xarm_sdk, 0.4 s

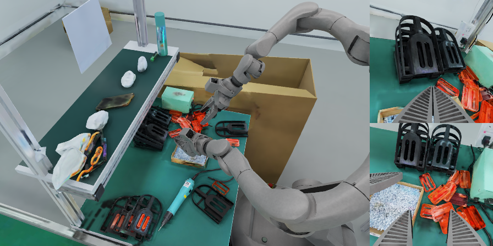R 583 -143 122, 50 11 -86, 24 -97 2, 70. L 678 -20 63, 70 -47 -54, -33 -88 33, 0. Camera 426 727 983, 19 -67 -72, -96 -27 0
right.set_servo_cartesian([582.8, -143.0, 122.4, 179.0, -31.0, 14.7])
right.set_gripper_position(496)
left.set_servo_cartesian([677.8, -20.3, 62.9, 148.2, -50.5, 5.1])
left.set_gripper_position(0)

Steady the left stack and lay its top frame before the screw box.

right.set_servo_cartesian([627.0, -120.5, 131.1, 179.7, -34.7, 14.6])
right.set_gripper_position(508)
left.set_servo_cartesian([677.9, -20.2, 62.8, 148.2, -50.5, 5.0])
